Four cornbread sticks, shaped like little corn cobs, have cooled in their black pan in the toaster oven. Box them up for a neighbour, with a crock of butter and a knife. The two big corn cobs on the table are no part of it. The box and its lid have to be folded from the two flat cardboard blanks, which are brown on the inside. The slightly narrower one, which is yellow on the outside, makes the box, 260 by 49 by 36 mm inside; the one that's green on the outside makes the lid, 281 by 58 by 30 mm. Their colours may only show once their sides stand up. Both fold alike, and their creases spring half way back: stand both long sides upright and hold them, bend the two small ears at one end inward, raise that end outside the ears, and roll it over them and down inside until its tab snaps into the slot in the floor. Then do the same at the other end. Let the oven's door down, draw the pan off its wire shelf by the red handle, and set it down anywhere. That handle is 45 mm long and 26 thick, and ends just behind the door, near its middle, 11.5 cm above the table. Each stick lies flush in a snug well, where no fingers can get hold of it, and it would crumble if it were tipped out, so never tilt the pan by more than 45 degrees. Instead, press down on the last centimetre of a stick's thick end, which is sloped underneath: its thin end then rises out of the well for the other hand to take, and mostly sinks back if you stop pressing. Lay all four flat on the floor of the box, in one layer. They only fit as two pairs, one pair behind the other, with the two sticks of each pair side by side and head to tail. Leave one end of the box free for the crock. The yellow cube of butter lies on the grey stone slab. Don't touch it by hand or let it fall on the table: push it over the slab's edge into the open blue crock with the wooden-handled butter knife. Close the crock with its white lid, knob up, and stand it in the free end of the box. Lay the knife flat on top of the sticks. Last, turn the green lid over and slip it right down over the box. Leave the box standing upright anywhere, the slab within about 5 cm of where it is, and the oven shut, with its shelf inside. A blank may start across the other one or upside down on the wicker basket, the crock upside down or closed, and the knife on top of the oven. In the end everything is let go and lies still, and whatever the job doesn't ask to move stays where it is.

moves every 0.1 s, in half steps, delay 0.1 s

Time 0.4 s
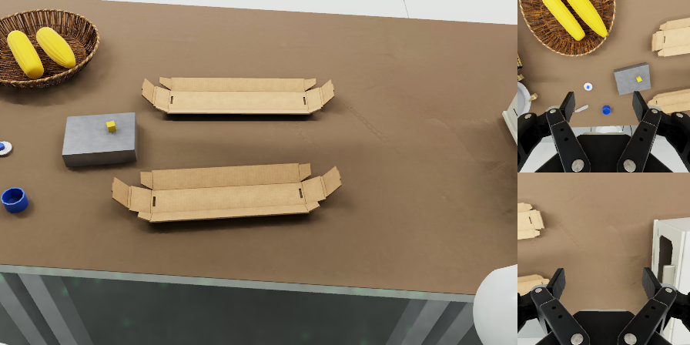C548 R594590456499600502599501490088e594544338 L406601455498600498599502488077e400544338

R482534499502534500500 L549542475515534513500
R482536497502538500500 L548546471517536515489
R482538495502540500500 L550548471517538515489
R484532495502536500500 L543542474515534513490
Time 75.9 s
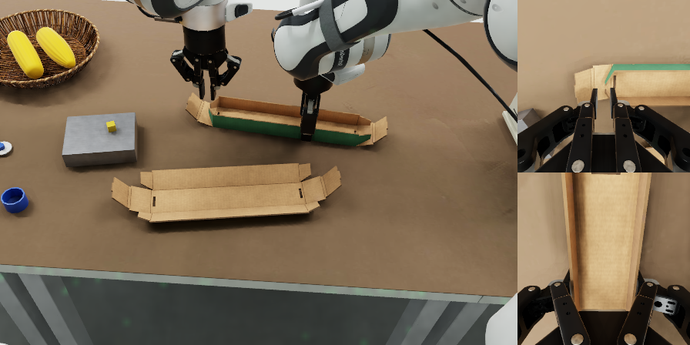C548 R531679441501600500487500401063e575552350 L479666449501600500599499485019e412556361

L498496494
L498500496
L498502496
L498504498
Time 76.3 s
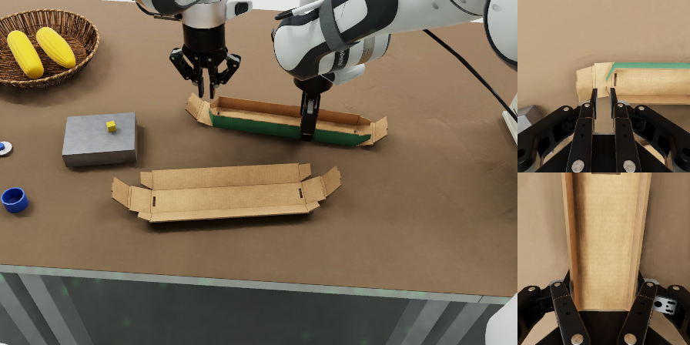C548 R531679441501600500487500401063e575552350 L479665449500600500599500486019e412555360

L498504498
L498504498
L500504498
L500504498
L500504498
L500504498
L484506501497500486489
L470508506494502470489
L455508513493504456490
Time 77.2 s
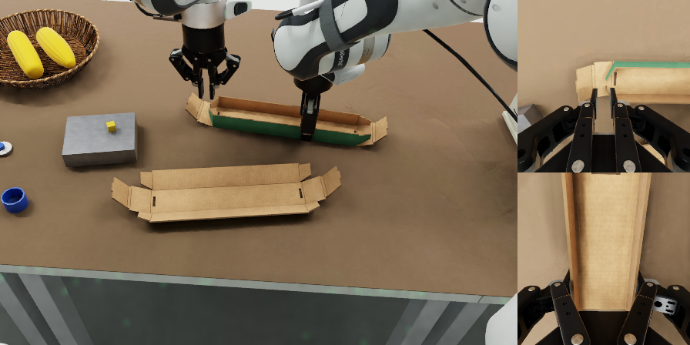C548 R531679441501600500487500401063e575552350 L479665449503600499599497487014e411555360

L443508517497504450500
L441506517497506448493
L449504513499506448493
L460516508501506452493
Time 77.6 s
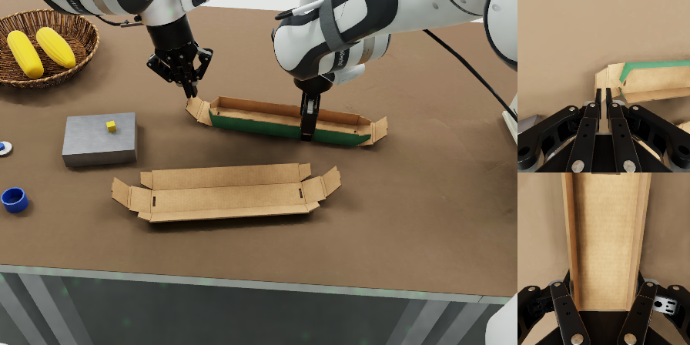C548 R531679441501600500487500401063e575552350 L471667451526596493596473489005e405554359

L469530510502506458500
L482548507504506472500
L498560508505504482500
L528552506505504488498
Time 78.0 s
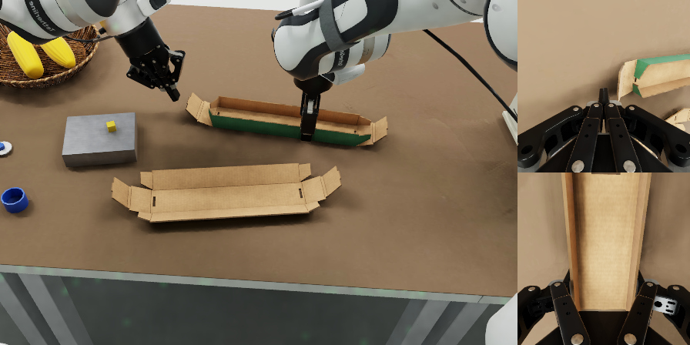C548 R531679441501600500487500401063e575552350 L463671451543590491589457489001e399554360

L550538505506504492498
L564520504506504494498
L568506506506504494498
L564496506504502496522
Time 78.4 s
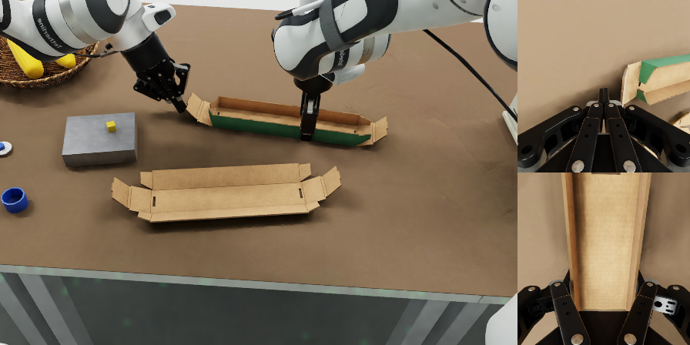C548 R531679441501600500487500401063e575552350 L468676450545589491588455487001e398556363

L561488511504500496522
L549480515504498496521
L539472518504498496508
L529464518
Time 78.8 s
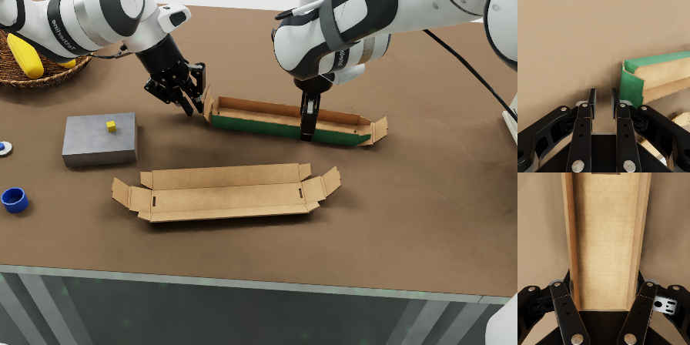C548 R531679441501600500487500401063e575552350 L474675448545589491588454486023e400556363

L523458517
L527464512
L532472506
L540484502
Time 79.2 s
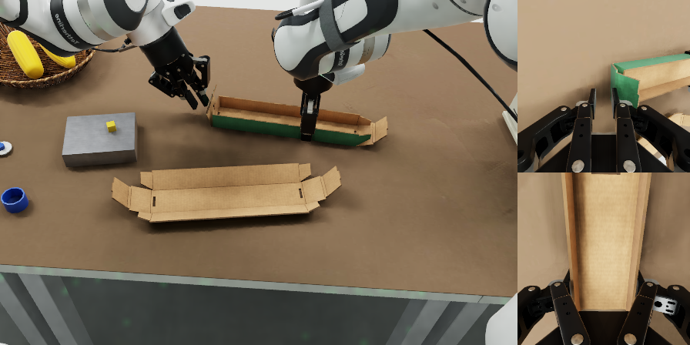C548 R531679442501600500486500401063e575552350 L476672449545589493588454486023e401555362

L544492501
L546500501
L544508503
L545514507
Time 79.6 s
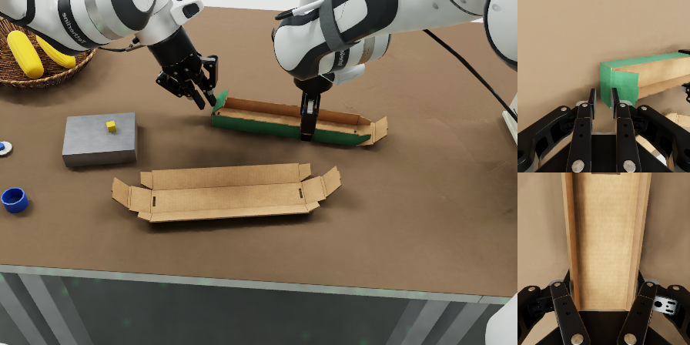C548 R531679442501600500486500401063e575552350 L480671448545589492588454486023e402555362

L545520509
R498500498500500502514 L537524512503500510494
L529528516505500524494
L519528521508500536494
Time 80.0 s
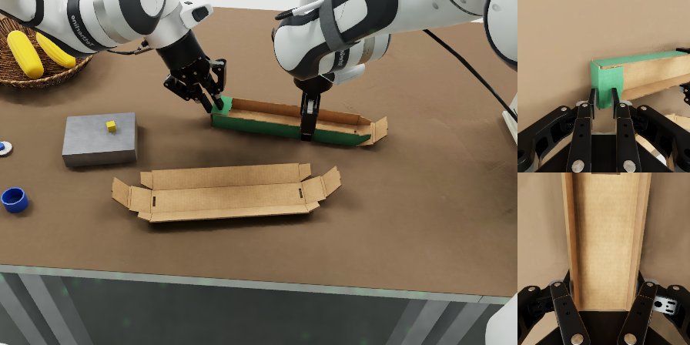C548 R531680441501600500486500401068e575552350 L484672446543590492589457486020e404556362

R496496500500500502492 L515528521510500541500
R494492502500500502487 L511528519509500544500
R494492500500500502488 L507530518507500546500
R496498498 L505530518507500546500
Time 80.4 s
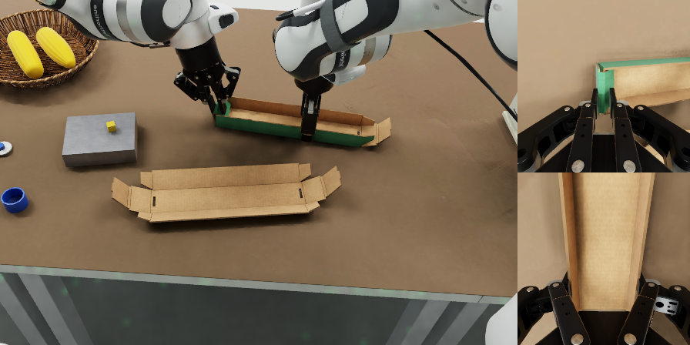C548 R531680441501600500486500401065e575552350 L486674447523597497596476485017e411556362

R496498498 L503532520507502548500
R496498498 L503530522504502534500
R496498498 L503526524503500520500
R496498498 L503522524501500510500
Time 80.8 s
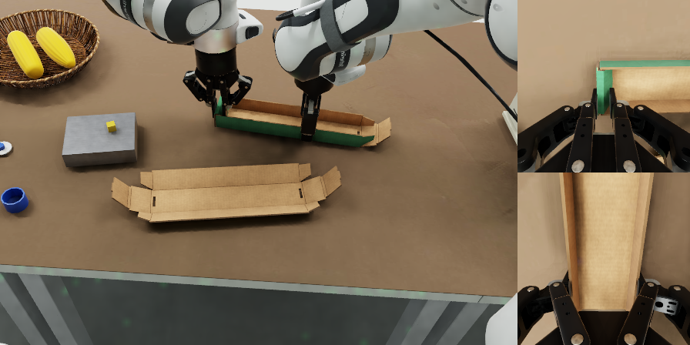C548 R531680441501600500486500401065e575552350 L486675446503600500599497484017e417558362

R496498498 L499520524
R496498498 L499516524500502506491
R496498498 L497512522502502506491
R496498498 L495510522502502508482
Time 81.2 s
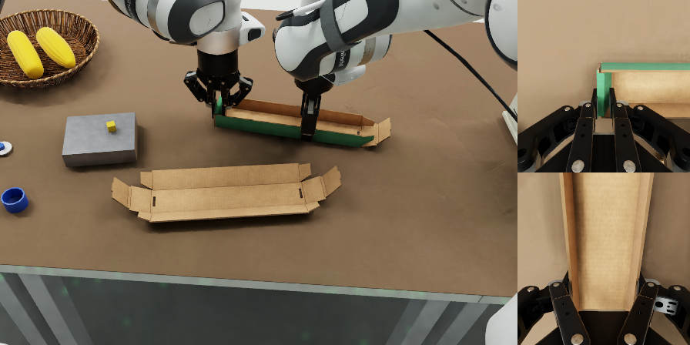C548 R531680441501600500486500401065e575552350 L485676446501600499599499485014e418559363

R496498498 L497508522502502508490
L499508522502502508490
L501508522502502506490
L501508522
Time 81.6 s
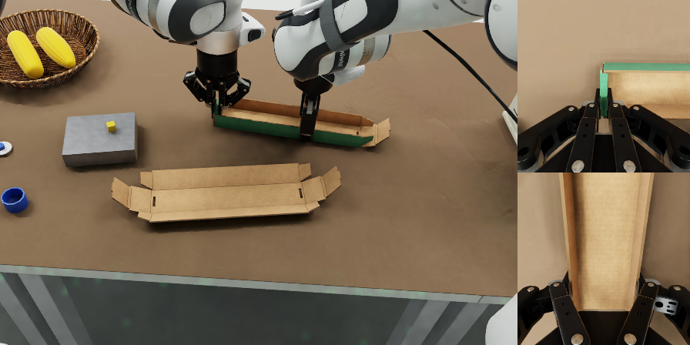C548 R531680441500600500485500401065e575552350 L484676446498600499599502485010e418559362

L501510522
L501510522
L503510522
L503510524
L503508524
L503508524
L503510524
L503510524
L503510524
L503510524
L503510524
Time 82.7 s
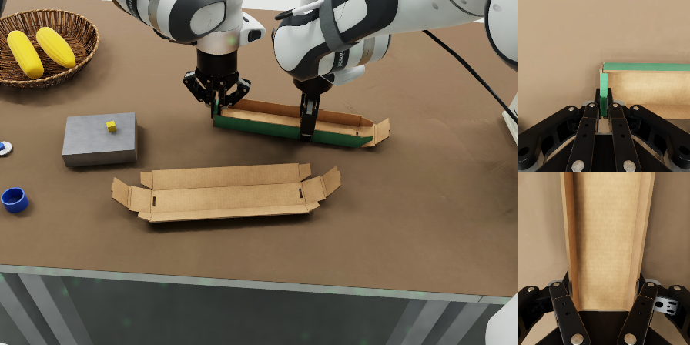C548 R530680441500600500486500401065e575552350 L484676446498600499599502484010e418559363

L503510522
L505508518
L505508514
L504508508
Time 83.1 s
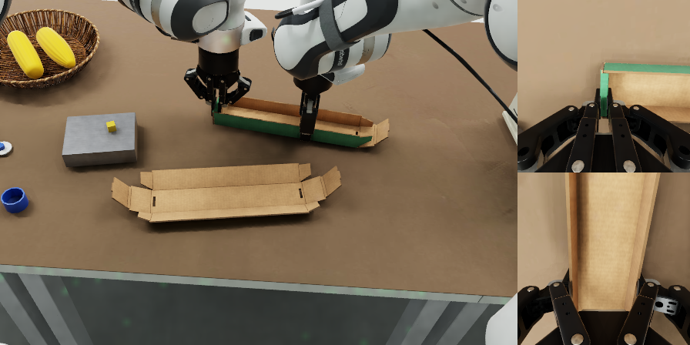C548 R531679441500600500486500401065e575552350 L484676448496600500598504483010e419560364

L502508506
L502508504
L502508504
L502508504
L502508504
L502508504
L502508504
L502508502
L502508502
L502508502
L502504502500498498514
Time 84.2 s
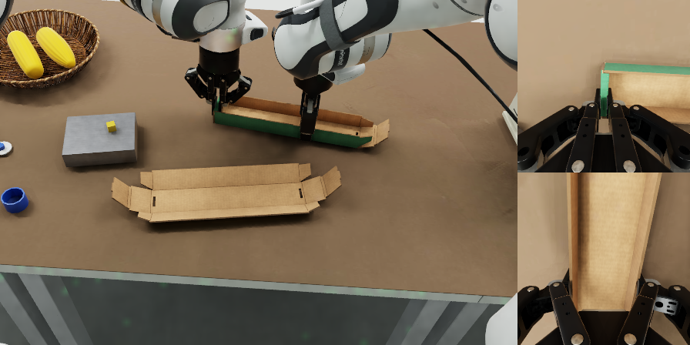C548 R531679441500600500486500401065e575552350 L484676449496600500598504483010e419560364

L502500502500498498510
L502502506500500498510
R500500504 L504504508500504496500
R504500508 L506504508500508494500
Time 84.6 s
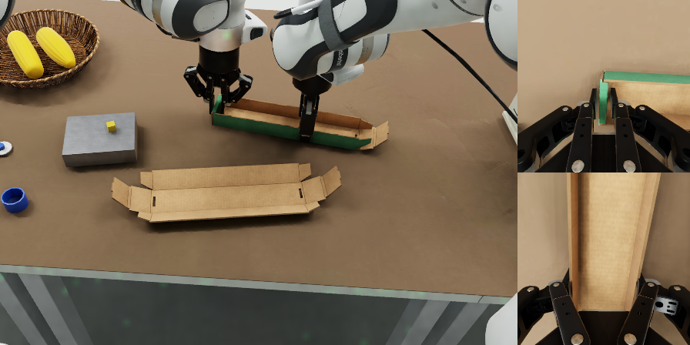C548 R530679440500600499487499401065e575552350 L484677450496600500599504484020e419561365

R505500510 L506504506500512494500
R505500510 L508504508500514492500
R505500510 L508504508500516492500
R505500510 L508502504500514492500
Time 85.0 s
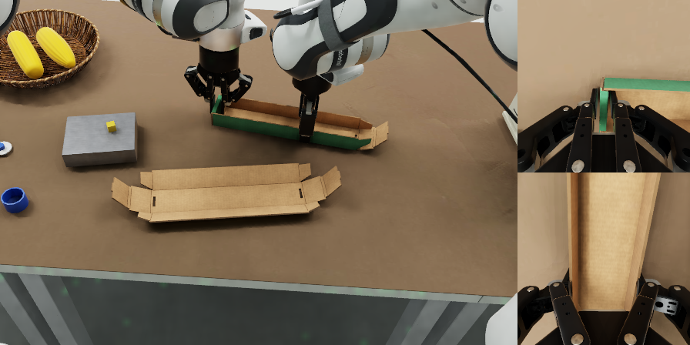C548 R530679440500600499487499401065e575552350 L484678452497600500598503483019e419562366

R505500510 L508502500500512494500
R505500510 L508502496498510494490
R504500508 L508500494498508494490
R502500508 L508500494498508494480
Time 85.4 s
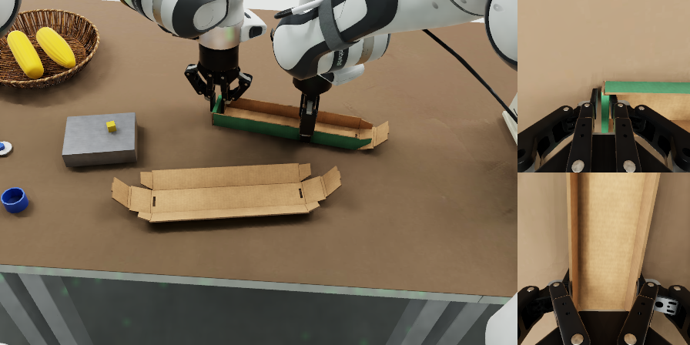C548 R530679440500600499486499401065e575552350 L484678453498600501598502480015e419563367

R502500504 L506500492498508494489
R502500504 L503500490498508494490
L503500490498508494490
L503500490498508494490
L503500490498508494490
L503500490498508494490
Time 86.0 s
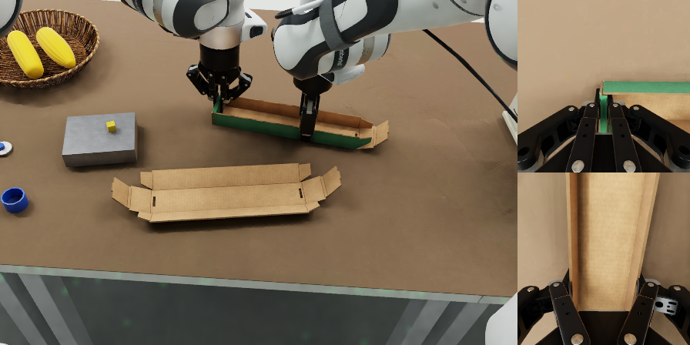C548 R530680441500600499486499401065e575552350 L485678453498600501598502480010e419563367

L503498490498506496490
L503498488
L503498486
L501498486
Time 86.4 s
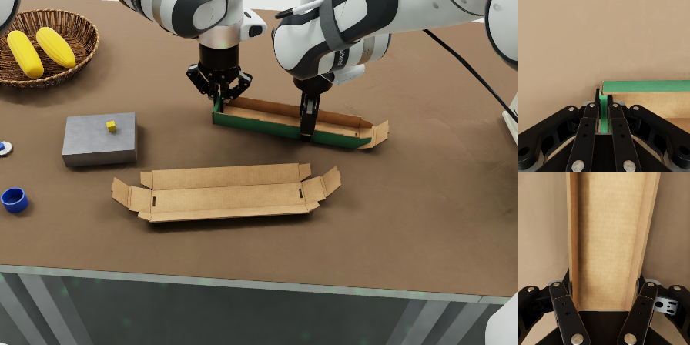C548 R531680441500600499486499401065e575552350 L485678454499600501598501478010e419563368

L501500486
L501500486
L501500486
L501500486
R500498500502500500514 L501500490
R500496500502500500514 L502502494
R502466500502500500512 L502502498
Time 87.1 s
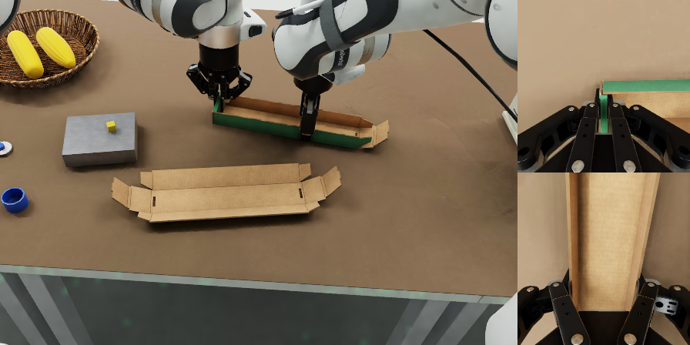C548 R531680441500600500486500401071e575552350 L485678454499600501597501477010e419563368

R502436494 L502502500500498500490
R499416490 L502504502
R529420482498500498500 L502502502
R559434475496502498500 L502502502
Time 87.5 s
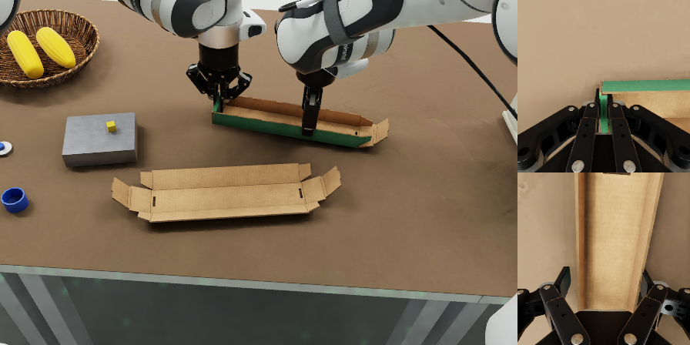C548 R532675443500600502485502401077e577550348 L485678454500600501597501477010e418563368

R570456470496504498500 L502502502
R586478463496504500500 L502502502
R586490455496504500500 L502502502
R579494453496504500500 L502502502
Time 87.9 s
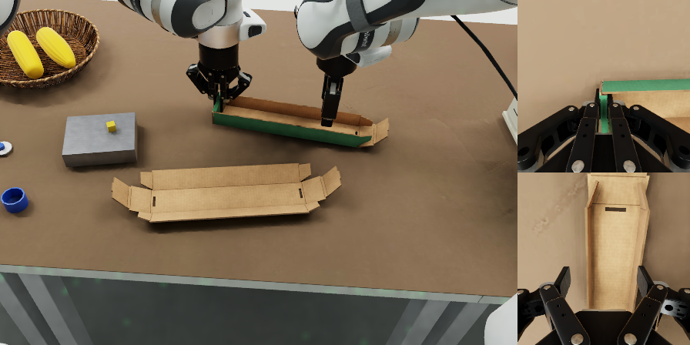C548 R542669442501600502483502402077e580547343 L485678454500600501597501477010e418563368

R552492461 L502502502
R540490466 L502502502
R532490470498502504500 L502502502
R530490472 L502502502
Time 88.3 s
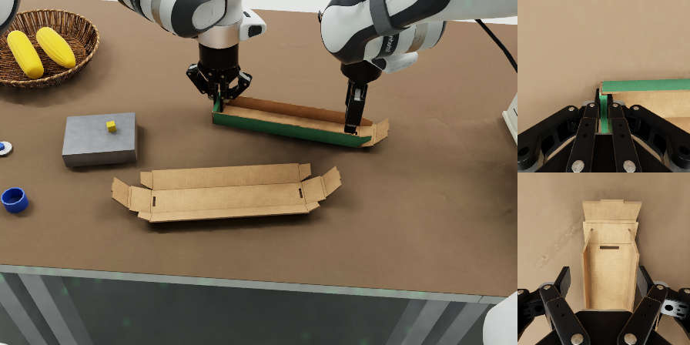C548 R552670439502600501481501402077e583545340 L485678454500600501597501477010e418563368

R529492474 L502502502
R523490477 L502502502
R517490477498502504500 L502502502
R511490479
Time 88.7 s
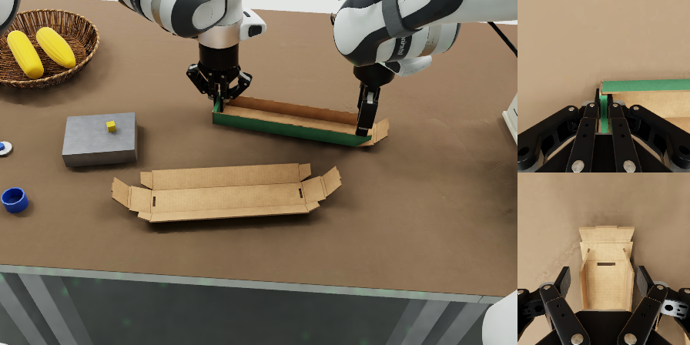C548 R558670437502600500480501402077e585545338 L485678454500600501597501478010e418563368

R511490479
R511490481
R507490482
R503490482
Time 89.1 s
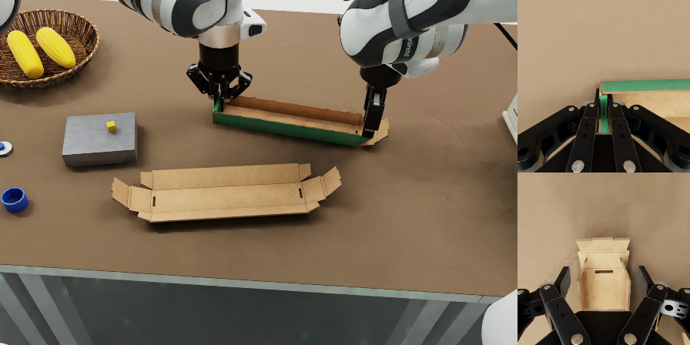C548 R560671436502600500479501402077e585544337 L485678454500600501598500478010e419563368

R497490484
R493490484
R491488486
R491488486
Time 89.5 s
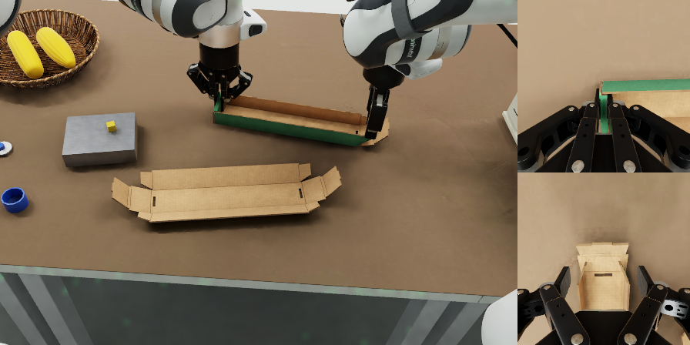C548 R561671436502600500479501402077e586544337 L485678454500600501598500478010e419563368

R491488486
R491490486
R491490486
R493490486
R493492488
R493492488
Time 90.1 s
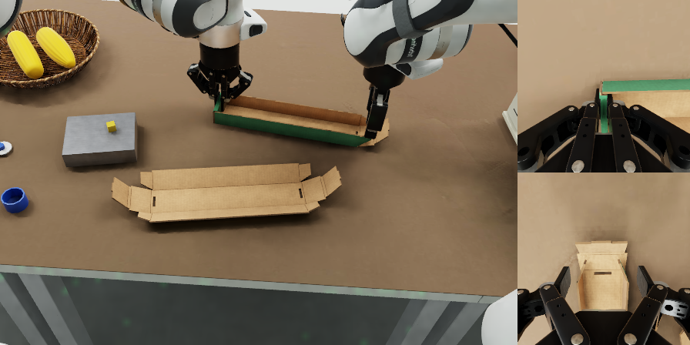C548 R561670436501600500479501402077e586544336 L485678454500600501598501478009e419563368

R493494488
R493494490
R493494490
R493494490
R493494490
R493494490
R493494490
R496494492
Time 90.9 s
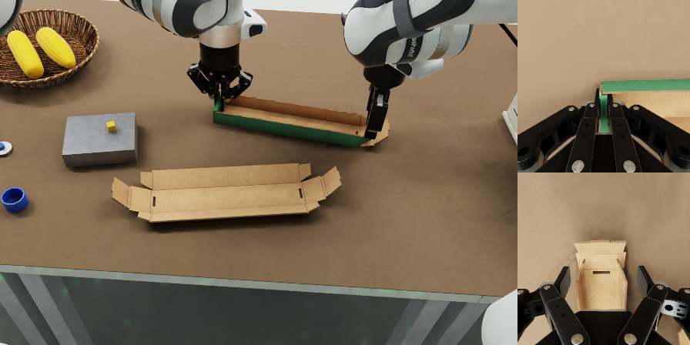C548 R561670435500600500479500402077e586544336 L485678454500600501598501478009e419563368

R498496494
R500498496
hold
hold
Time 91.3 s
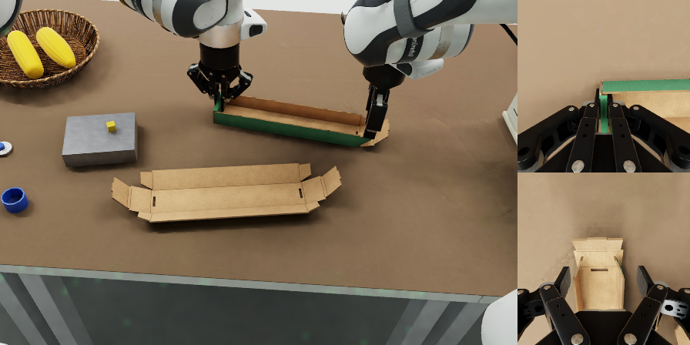C548 R560669435500600500479500402077e586543335 L485678454500600501598501478009e419563368

hold
R502516504
R505530512500498498500
R505544512
R501556514
R499546516502498500478
R499532516502498500478
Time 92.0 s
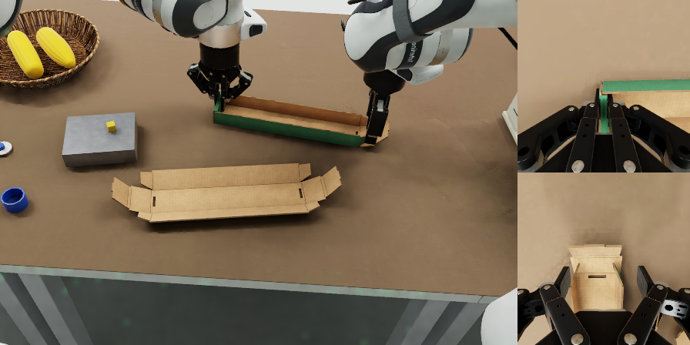C548 R561673434500600499480499402077e586544337 L485678454500600501598501478009e419563368

R499514516502498500460
R497504514502500500473
R495500514502500500460
R495496514502500500470
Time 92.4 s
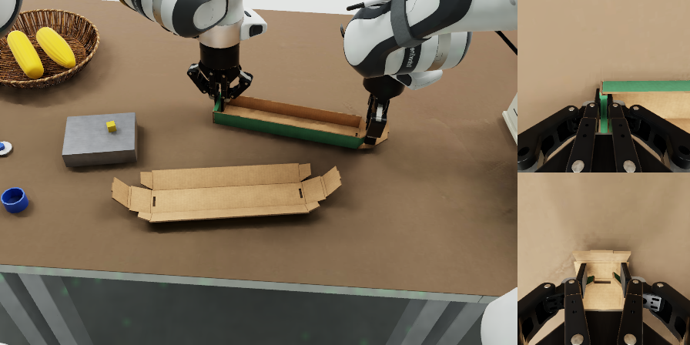C548 R561675434500600499480499402038e586544338 L485678454500600501598501478009e419563368

R495494514502500500486
R495492514
R495460514502500500508
R497428512
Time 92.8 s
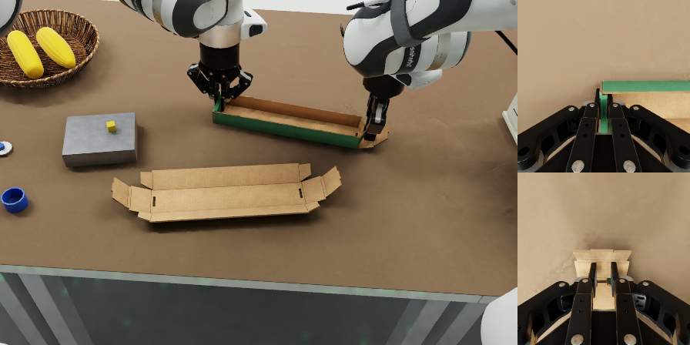C548 R561674434500600499480499402019e586544337 L485678454500600501598501478009e419563368

R497432512502456500500
R497448510502410500500
R500474508500376498500
R502494506500360498500
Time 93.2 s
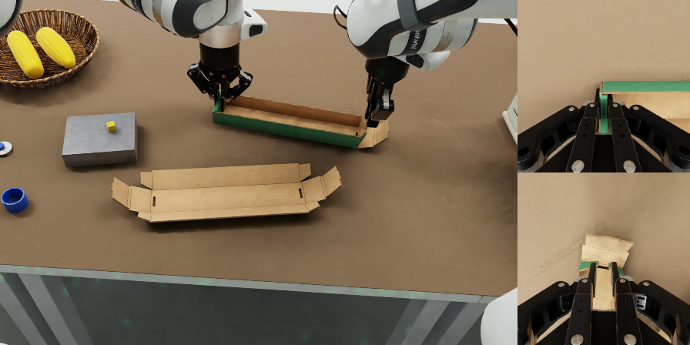C548 R560666435499600501505501400020e587543334 L485678454500600501598501478009e419563368

R504502508500352496500
R505504512500348496500
R507502512502348494500
R507502514502346494500
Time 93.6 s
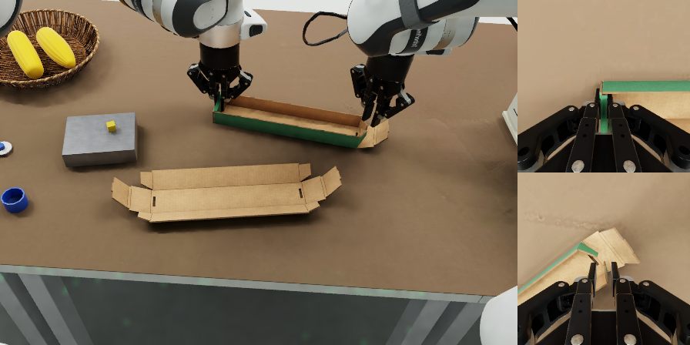C548 R560665434498600500572502430020e587543333 L485678454500600501598501478009e419563368

R521504511508392508489
R535506510511436523489
R548506507512472537490
R558506501514488543500
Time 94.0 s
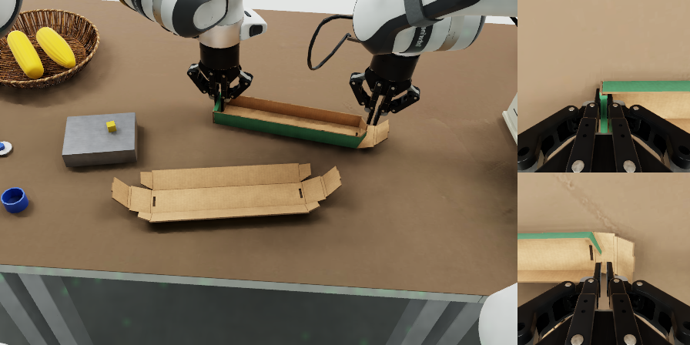C548 R562666435490600500597509476009e588542333 L485678454500600501598501478009e419563368

R560504497517496545493
R558502493517498545493
R552514493514500539493
R548528495514500535500
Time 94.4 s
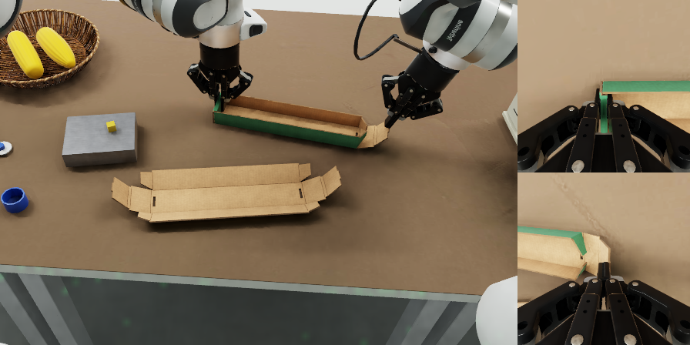C548 R569667434465594505592535480002e591542331 L485678454500600501598501478009e419563368

R534546496509500522500
R520562499505498510500
R496560506
R477552515
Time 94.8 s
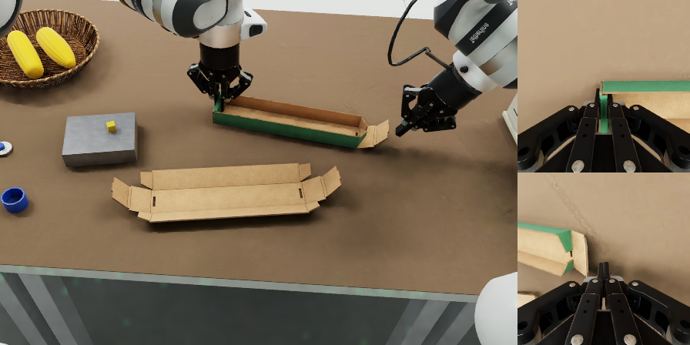C548 R574671432453588509586548482002e593542332 L485678454500600501598501478009e419563368

R463536522
R453522527
R454510529502502496522
R458500530500504496522
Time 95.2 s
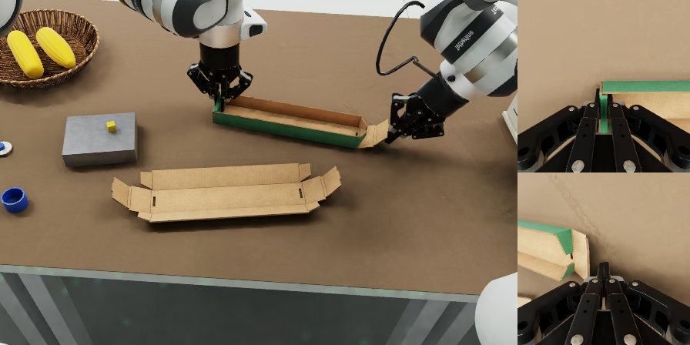C548 R569674431452587508586549484002e592543335 L485678454500600501598501478009e419563368

R468492530500506496521
R478484529500506496509
R485478525500504494500
R491472521500504494500
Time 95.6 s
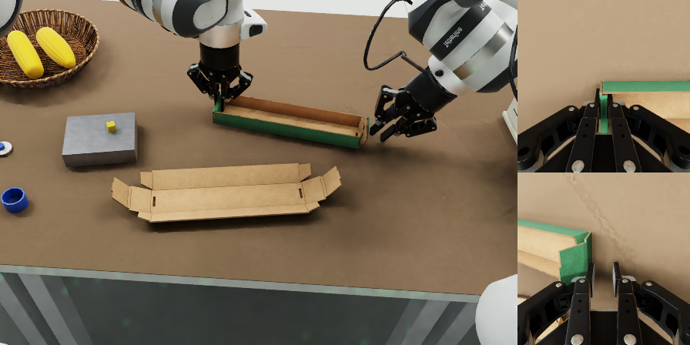C548 R564673433452587509586549484024e591543335 L485678454500600501598501478009e419563368

R485476517500504494500
R477484515
R471496514
R467504514498502494500
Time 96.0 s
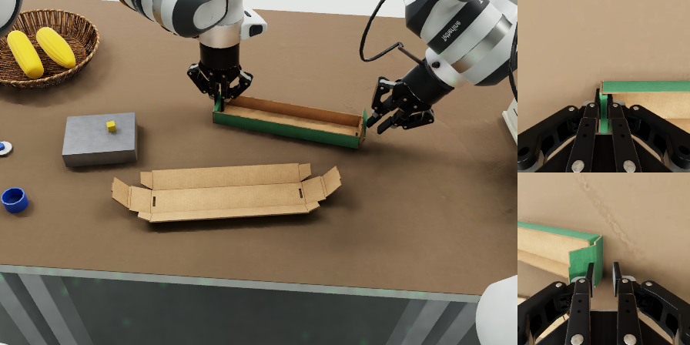C548 R562669435452587510586549484024e591542333 L485678454500600501598501478009e419563368

R469514516498502494500
R471522518498502494500
R471528522498502494500
R471532526498504494500
